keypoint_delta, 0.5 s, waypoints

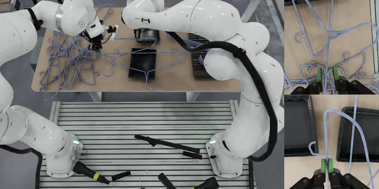R -27 855 728, 0 100 0, 1 0 -100, 4. L -217 815 624, 5 100 -2, -17 -1 -99, 20. Camera 945, 0 91 42, 100 0 0

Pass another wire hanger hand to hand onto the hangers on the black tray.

R577502474503500495503500504 L412510538514500512475500499
